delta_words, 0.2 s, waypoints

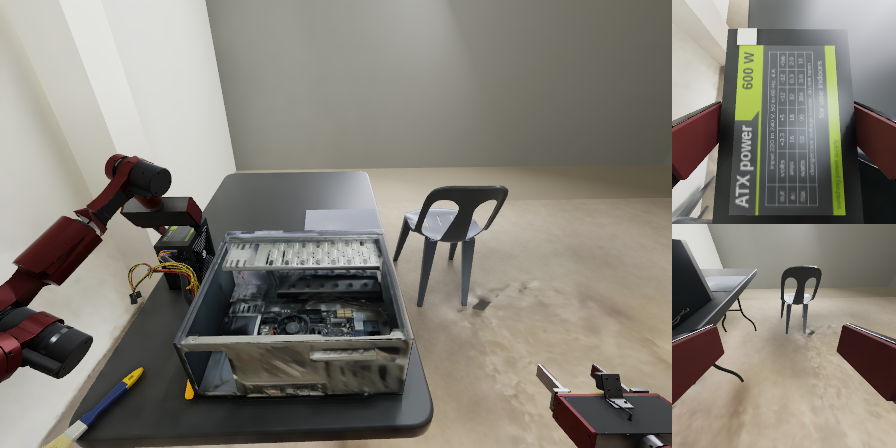R 417 533 339, -1 35 94, 100 1 1, 92. L -432 491 743, -2 86 52, 100 0 3, 92. Base. Camera 643, 0 53 85, 100 0 0

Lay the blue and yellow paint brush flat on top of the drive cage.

R right 0 tipaway 0 L right 1 up 32 near 7 tipaway 0 B500500500
